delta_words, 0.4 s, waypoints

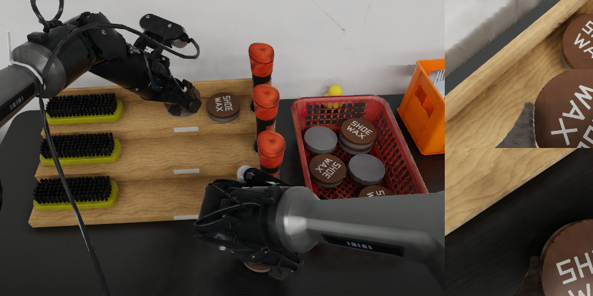R 35 545 265, 18 94 28, 85 -1 -53, 66. L -92 424 493, 40 80 44, 75 -1 -66, 65. Camera 569, -3 75 66, 100 4 0

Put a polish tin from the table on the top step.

R right 4 down 7 near 1 tipright 1 close 11 L left 1 down 39 away 30 tipnear 1 close 8
